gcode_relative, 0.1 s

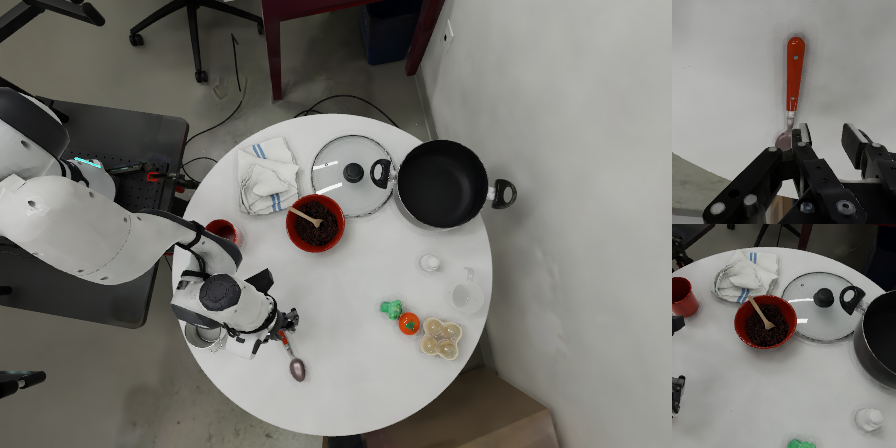R 599 -266 77, 27 -30 -91, 78 62 3, 31. Camera 710 -95 1026, -3 14 -99, 98 17 -1

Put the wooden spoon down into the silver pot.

G91 G1 X-1.2 Y27.5 Z0.7 A0.5 B0.7 C3.2 S30.1
